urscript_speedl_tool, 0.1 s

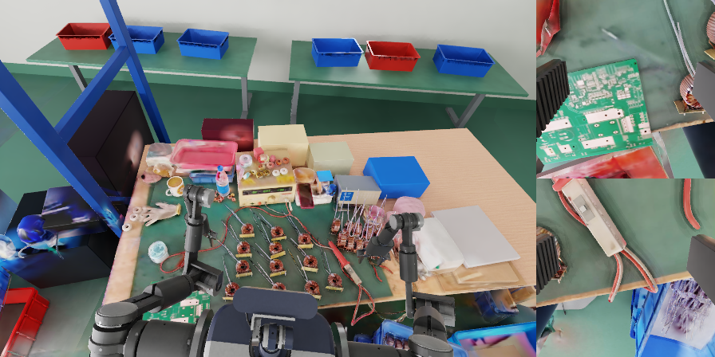R 482 1171 526, 1 100 -1, 99 -1 -11, 75. L -260 1121 582, 2 99 -10, 99 -3 -12, 73. Camera 1329, 2 75 66, 100 -3 0

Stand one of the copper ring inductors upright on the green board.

speedl(in_tool([0.000, 0.000, 0.000, 0.00, 0.00, 0.00]), a=5) # right
rq_move(0) # right
speedl(in_tool([0.011, 0.235, 0.045, -0.14, -0.10, 1.56]), a=5) # left
rq_move(5) # left
